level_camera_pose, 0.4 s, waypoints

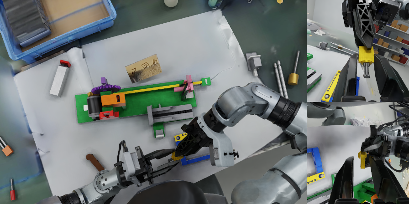R 66 658 -1, -55 61 -57, -74 -67 0, 21. L 47 669 -12, 91 -20 36, 28 -32 -91, 22. Camera 824, 0 98 18, 100 0 0
R516664250445561443426433500021 L512667247591480536528468409022

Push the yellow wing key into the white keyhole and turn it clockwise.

R515665249445560443426432500022 L512667247591480536529468410000
